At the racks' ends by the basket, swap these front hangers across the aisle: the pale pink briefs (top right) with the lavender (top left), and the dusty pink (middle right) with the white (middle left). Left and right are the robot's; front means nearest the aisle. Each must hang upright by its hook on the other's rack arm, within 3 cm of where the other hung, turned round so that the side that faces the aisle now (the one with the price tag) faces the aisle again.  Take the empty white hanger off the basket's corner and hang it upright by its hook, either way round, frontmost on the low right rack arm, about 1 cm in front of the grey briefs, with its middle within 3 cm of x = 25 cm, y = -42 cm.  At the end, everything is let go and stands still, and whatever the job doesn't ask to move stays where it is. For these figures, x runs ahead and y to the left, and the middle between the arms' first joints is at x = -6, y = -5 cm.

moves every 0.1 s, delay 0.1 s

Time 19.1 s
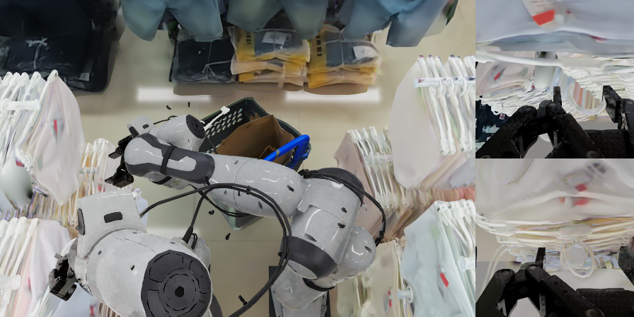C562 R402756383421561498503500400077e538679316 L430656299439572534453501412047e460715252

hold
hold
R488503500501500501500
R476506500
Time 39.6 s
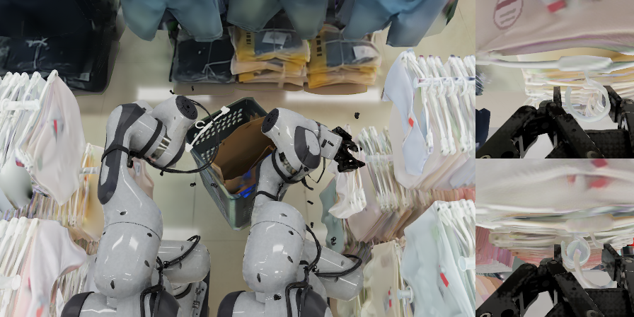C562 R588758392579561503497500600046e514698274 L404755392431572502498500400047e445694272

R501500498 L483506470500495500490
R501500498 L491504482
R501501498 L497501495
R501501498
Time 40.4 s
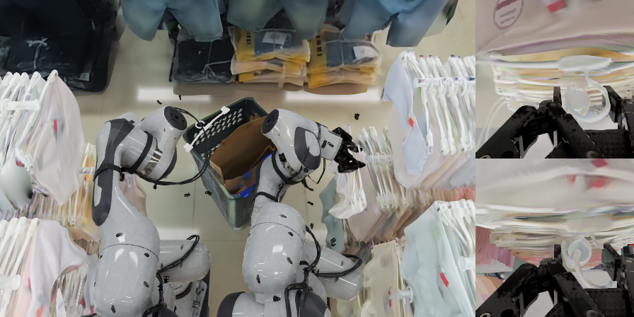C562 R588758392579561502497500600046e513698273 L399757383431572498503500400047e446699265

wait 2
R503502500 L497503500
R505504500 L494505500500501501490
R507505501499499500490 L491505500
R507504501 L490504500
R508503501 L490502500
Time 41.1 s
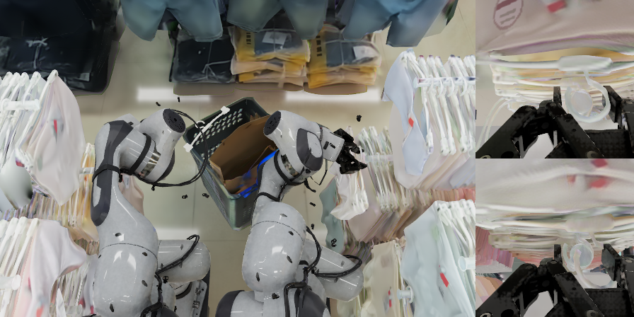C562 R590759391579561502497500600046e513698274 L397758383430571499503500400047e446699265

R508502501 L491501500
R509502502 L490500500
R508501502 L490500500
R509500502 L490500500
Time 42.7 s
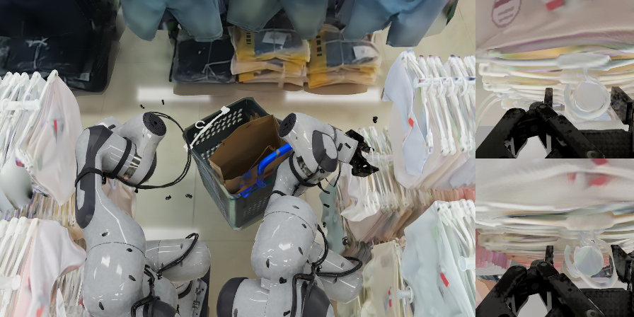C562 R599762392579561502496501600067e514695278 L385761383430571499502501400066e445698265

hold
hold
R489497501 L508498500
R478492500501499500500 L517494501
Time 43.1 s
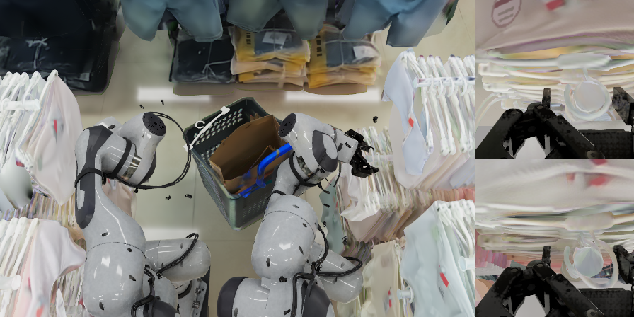C562 R599762392579561503496500600066e514695277 L385761383430571499502501400066e446698265

R466489500501499501500 L527491500
R463490499 L529490499
R462502514498497508500 L531485503500500499500
R462511528497494514500 L533480507500500498500
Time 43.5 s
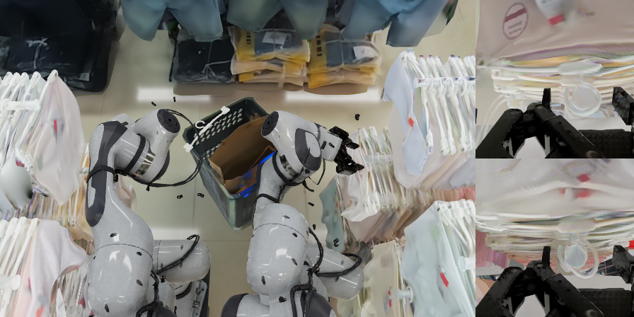C562 R585759394578563506494499600066e517696274 L395757384430571499502501400066e445698265

R465519540496492518500 L531475511
R466521544496491518500 L529475513499499498500
R465522545495491518500 L524478513
R465521546495491517500 L520480510499500498500
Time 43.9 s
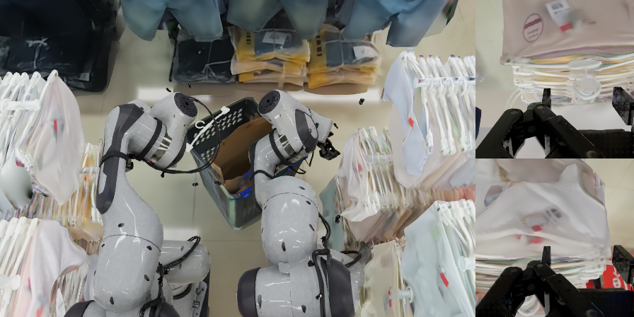C562 R570767410559580510481501598066e525687287 L407747389431573500502501400066e444695269

R465520548494491516500 L514487506
R466520549494491515500 L510490504
R466519550494492515493 L506496501
R466518550493492515493 L503499500
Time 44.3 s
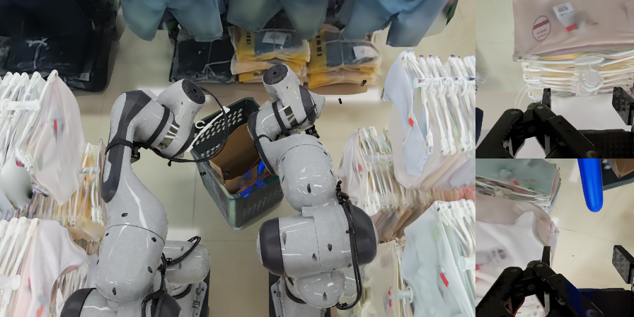C562 R556777431537592510467503594066e535680310 L412742392432573500502501400066e445692273

R466518549493491514492 L501500499
R467518549493491514500 L501500499
R466518548493491513500
R465518549492491513500
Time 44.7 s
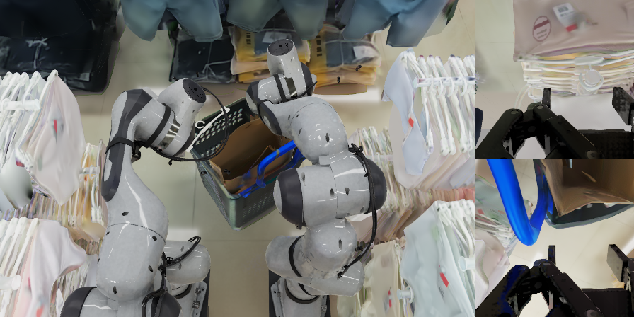C562 R542785452516599505454503589057e544682336 L413742392432573499502501400066e445692273

R463521547493492511500
R463524545495492510500
R461528540497492508494
R461530537498492507494
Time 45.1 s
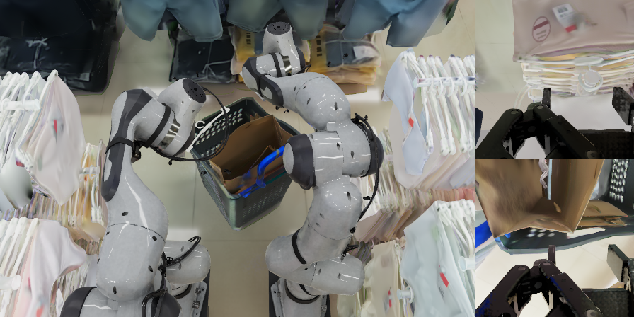C562 R525798474498600498442501582056e550695363 L413742392432574499502500400066e445692273

R460533533499492506492
R460535532499493505500
R460537528501493503495
R459539526502493502500
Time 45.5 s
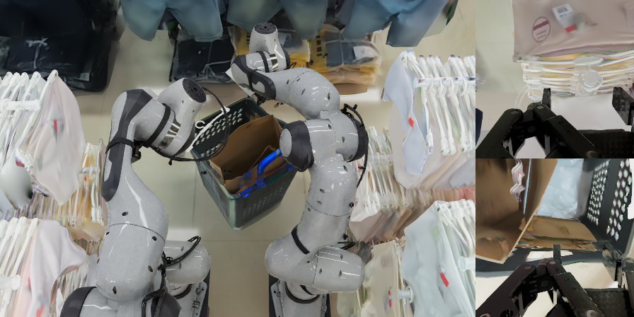C562 R510811485492600497435497576047e549709377 L413742392432574499502500400066e445692273

R459541522503494501500
R460542522503494500500
R460543519505495499500
R460544517505495499500e469539514
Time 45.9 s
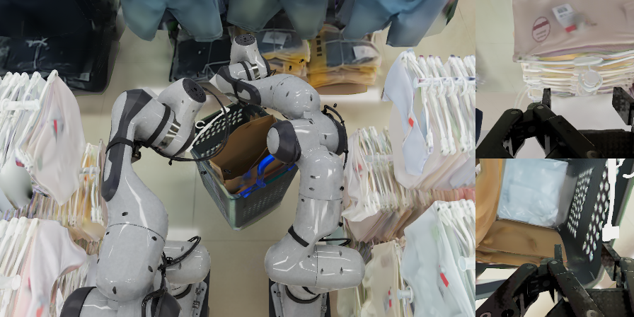C562 R491832495490600501427492568045e540727389 L413742392432574499502500400066e445692273

R461544514506495498493e467539510
R461542514506496498493
R468536510505497498495
R476530509504497498500
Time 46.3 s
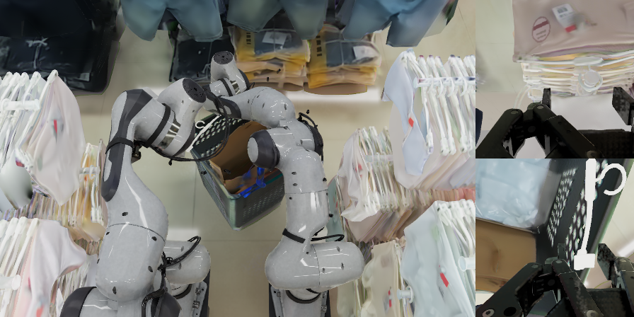C562 R475851500493599509423489563038e529743392 L413742392432574499502500400066e445692273

R480522507504498498500
R480520505504499498500
R489511502
R497502502
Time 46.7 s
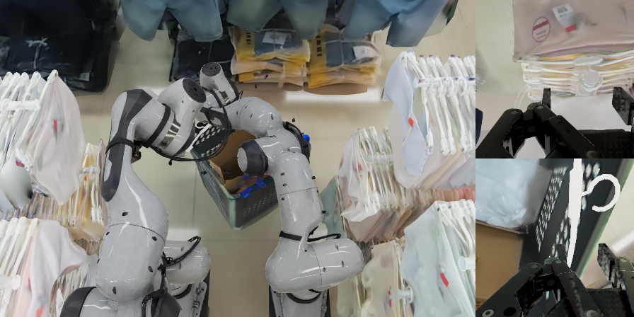C562 R468860501495599513421488561038e523753393 L413742392432574499502500400066e445692273

R502496502
R499498499
R497500498
R498500498
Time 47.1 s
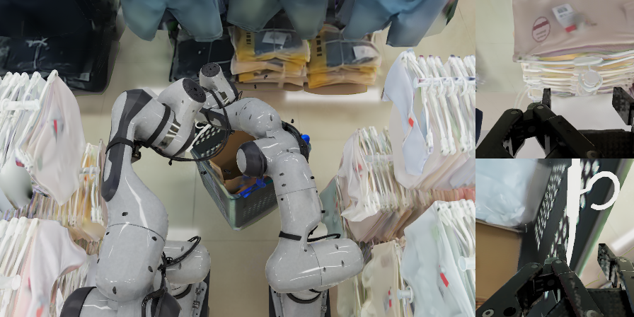C562 R469859502495599514421488561038e523754393 L413742392432574499502500400066e445692273

hold
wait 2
R502508498
R505517495
R505522497
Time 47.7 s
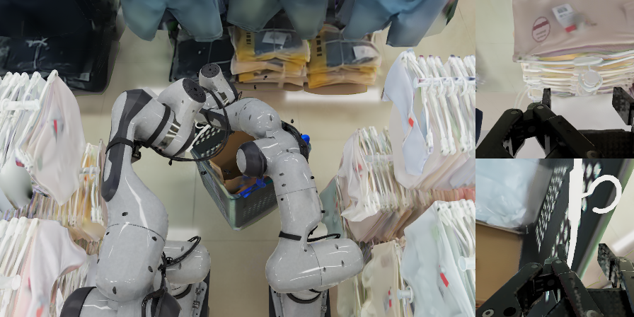C562 R469861501495599513421488561038e522754393 L413742392432574499502500400066e445692273

R503520500500500500500
R500514502
R499511502
R499507502500500500462
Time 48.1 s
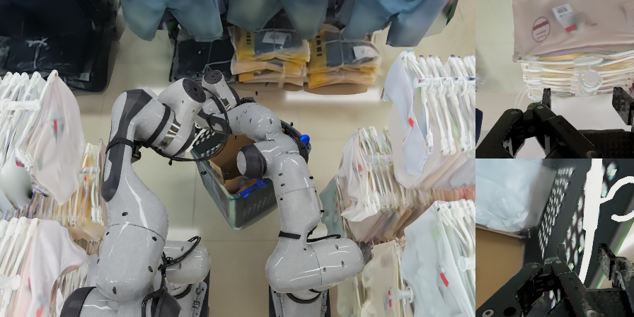C562 R470868500495599512421488561038e523759393 L413742392432574499502500400066e445692273

R500503502500500500462
R500500502500500500464
R499500500500500500474
R499501500500500500475
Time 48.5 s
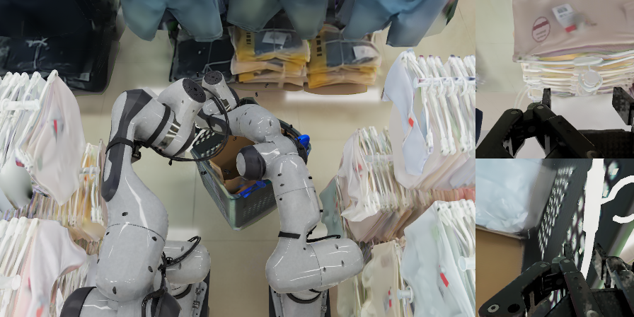C562 R470870501494599512421488561025e522761393 L413742392432574499502500400066e445692273

R499501500500500500476
R499501500500500500476
R500500500
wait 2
R500488500
R500476500
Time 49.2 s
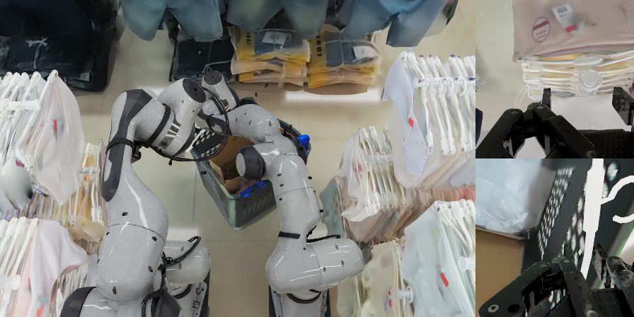C562 R470869501494599512421488561025e522760393 L413742392432574499502500400066e445692273

R502463497499499499490
R504461493
R511459485494497497490
R517456477490495496490
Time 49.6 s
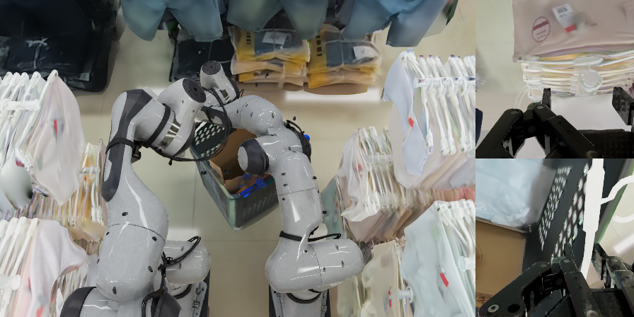C562 R471855499496599510420491560025e524748392 L413742392432574499502500400066e445692273

R521449472487493495490
R523448470487492494490
R525450468486491493490
R525451468485491493490
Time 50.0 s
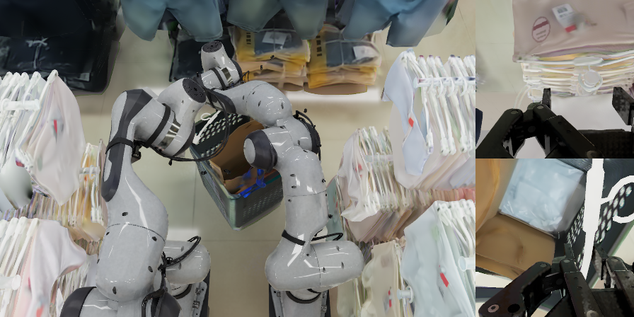C562 R480834488505600492414508551025e528734390 L413742392432574499502500400066e445692273

R527452467485491494490
R528453468486490494490
R530455466486489494490
R530456464486488494490
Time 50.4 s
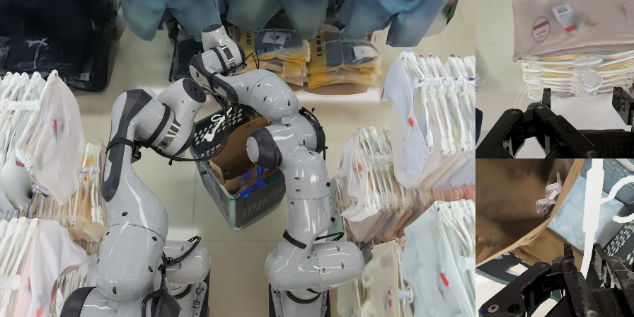C562 R494811472518593469409528530025e530724386 L413742392432574499502500400066e445692273

R532459464486488495490
R533460464486487495490
R535462463486486495490e502475484
R534463463487486495490e502473481
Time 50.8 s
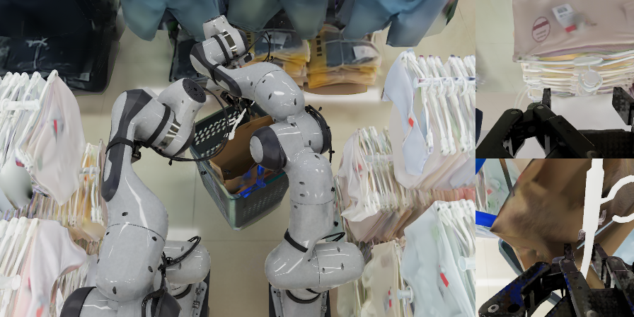C562 R506795458530585456407537508025e531716382 L413742392432574499502500400066e445692273

R534464461487486495490
R536465461486486495490
R537468461486485496490
R536470462486484496490
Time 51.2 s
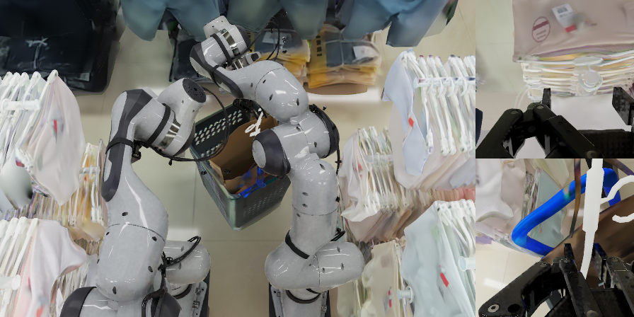C562 R522778439547570446412541476025e533704372 L413742392432574499502500400066e445692273

R535473460486484496490
R534477460486484496490
R533484460486484496490
R532487460486483496490
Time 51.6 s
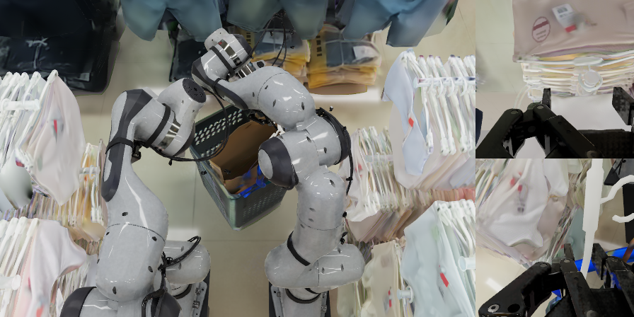C562 R534768425561557445421537451025e536695362 L413742392432574499502500400066e445692273

R529494461485483496490
R527499462485483496490
R524508463485484496490
R522512463486484497490
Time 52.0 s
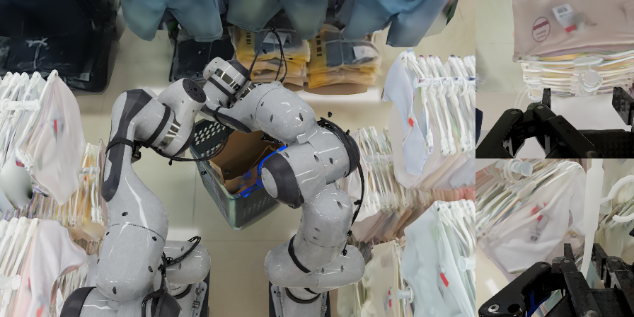C562 R545766408576541450438525426025e536687349 L413742392432574499502500400066e445692273

R520519464485483497490
R518523464485483497490
R514531465485484497490
R513535467485484497490
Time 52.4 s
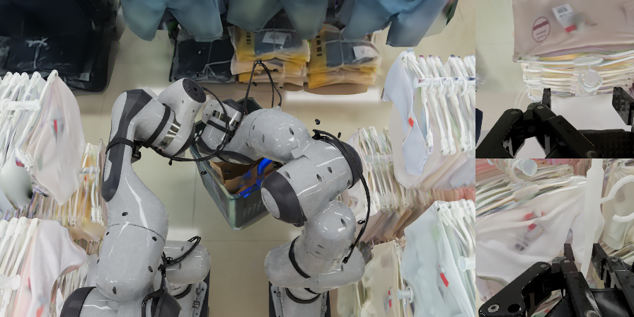C562 R552774392588527461458506409025e535683339 L413742392432574499502500400066e445692273

R512537470484484498490
R511539471484484498490
R509539474484485498490
R510541476483486498490
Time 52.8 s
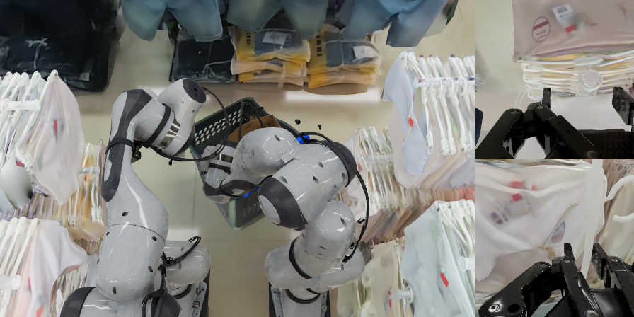C562 R556790379596516477480483404025e533684340 L413742392432574499502500400066e445692273

R509541481482487499490
R509541484482487500490
R508541489482488501490
R508542491481489501490
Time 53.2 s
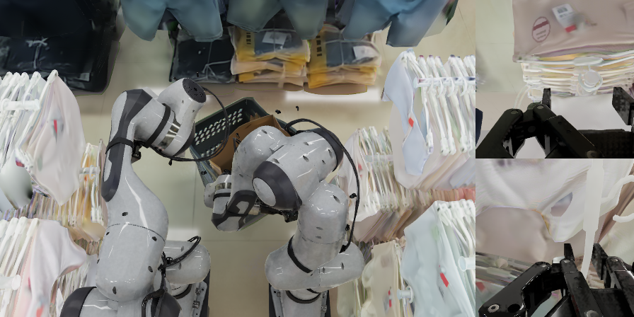C562 R559809370599511494500453412025e529691354 L413742392432574499502500400066e445692273

R508542498480491501490e490526537
R509542501480491501490e490529536
R510539506480492501490
R513537506479494501490
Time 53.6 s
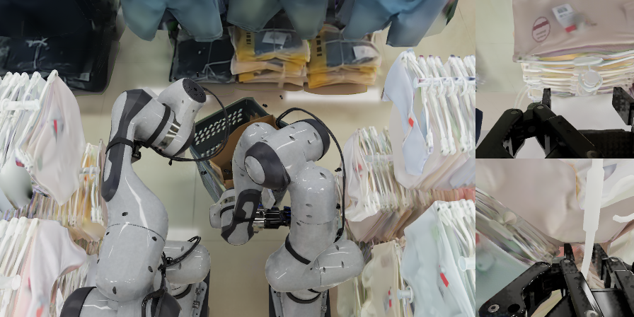C562 R562825369599512503511430429025e527701367 L413742392432574499502500400066e445692273

R518536509479496500490
R520534510479497500490
R522532510478497500490
R524530511478498499490
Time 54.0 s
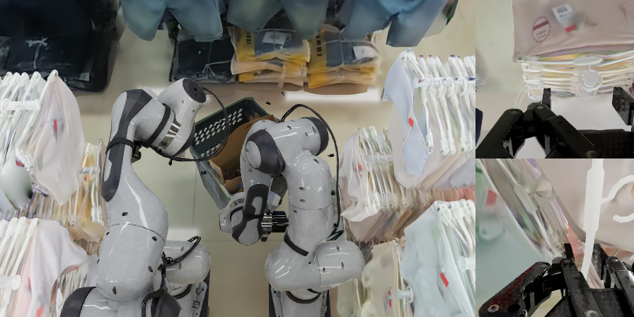C562 R570839372599514504514411457025e529714379 L413742392432574499502500400066e445692273

R526527511480499499490
R524525512481499499490
R521519510483500499490
R519515509486500499490
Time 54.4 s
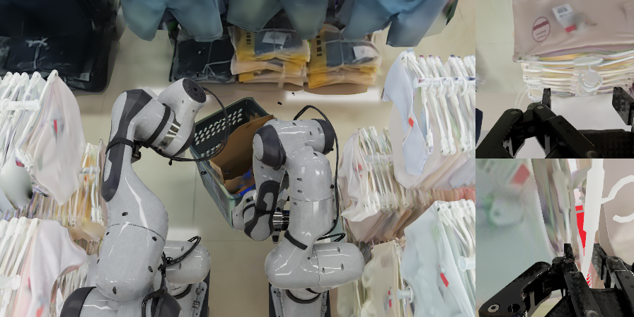C562 R580850377599513501513402486025e534724387 L413742392432574499502500400066e445692273

R510509505493500500490e500507503
R502503501e496501500
R497499500
R498498500
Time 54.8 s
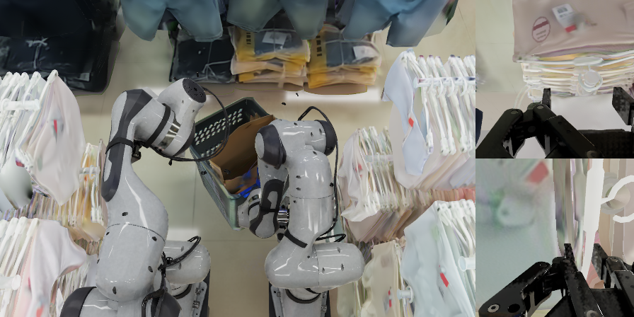C562 R584853378599512500512401495025e536727389 L413742392432574499502500400066e445692273

R501499499
hold
hold
hold
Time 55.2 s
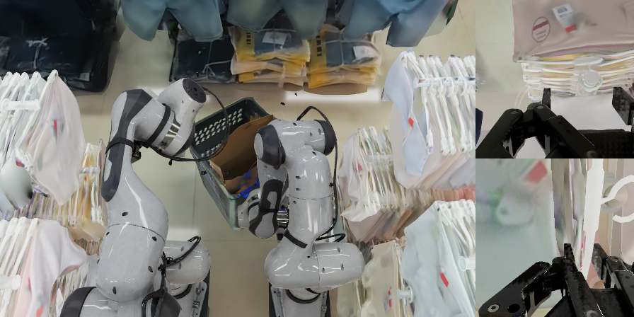C562 R584853378599512500512401495025e535727388 L413742392432574499502500400066e445692273

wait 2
R503501501
R505502501
R508502501
R507502501
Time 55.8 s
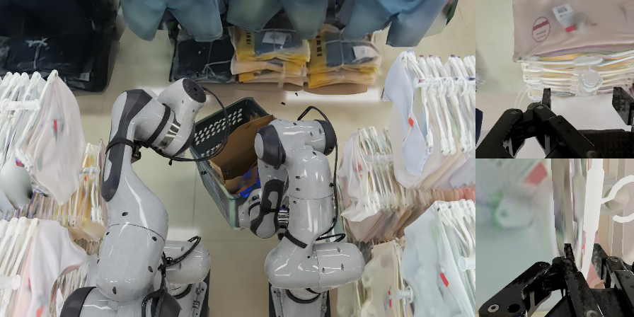C562 R585853379599512500512401495025e535726388 L413742392432574499502500400066e445692273

R507502501
R507502500
R508502500
R507502500
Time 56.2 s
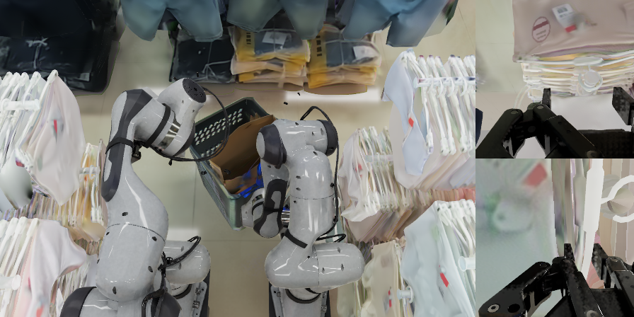C562 R588853379599512500512401495025e537727389 L413742392432574499502500400066e445692273

R507501500
R507501499
R507502499
R506504500
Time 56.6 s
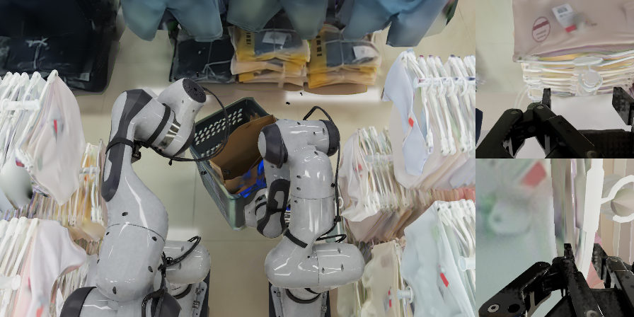C562 R591854379599512500512401495025e538727389 L413742392432574499502500400066e445692273

R504504500500499500526
R502504499500499500526
R500503499500500500526
R500502500500500500518
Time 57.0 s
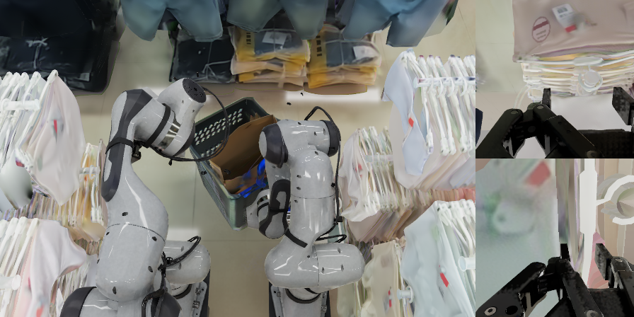C562 R592855379599513501513401495037e539727389 L413742392432574499502500400066e445692273

R500501501500500500509
hold
hold
hold
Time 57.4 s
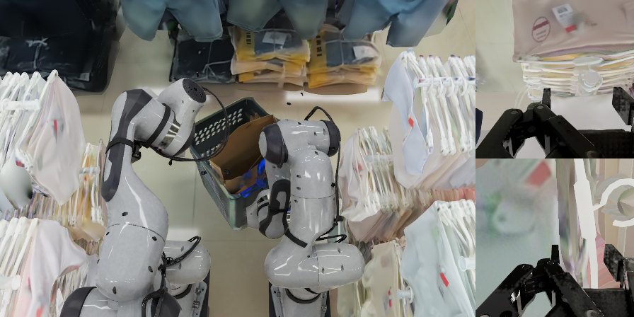C562 R592855379599513501513401495050e538727389 L413742392432574499502500400066e445692273

R494500500500501500500
R488499499500502499500
R481498499
R480497500
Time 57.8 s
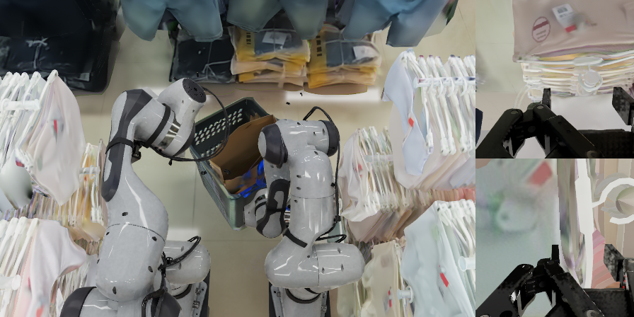C562 R589855379599513499513401495050e538728389 L413742392432574499502500400066e445692273

R482497500
R484497500
R491498500
R497499499
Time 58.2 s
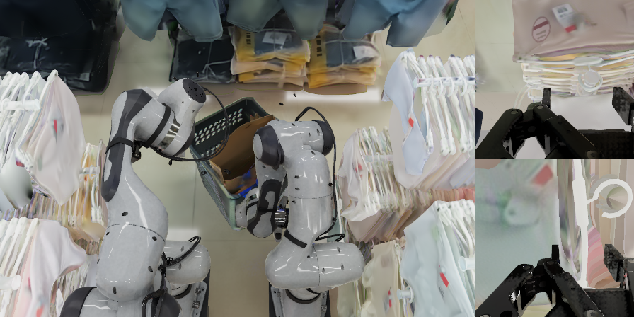C562 R581854379599512499512401495050e534728389 L413742392432574499502500400066e445692273

hold
hold
hold
hold
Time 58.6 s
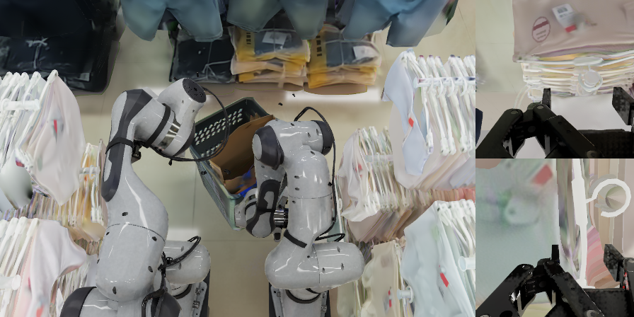C562 R581854379599512499512401495050e534728389 L413742392432574499502500400066e445692273

hold
hold
hold
hold
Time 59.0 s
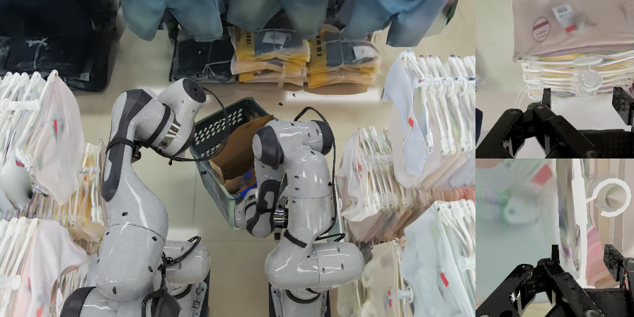C562 R581854379599512499512401495050e534728389 L413742392432574499502500400066e445692273

hold
hold
hold
hold
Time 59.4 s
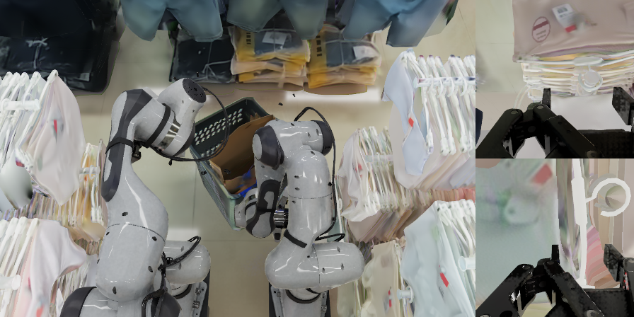C562 R581854379599512499512401495050e534728389 L413742392432574499502500400066e445692273

done
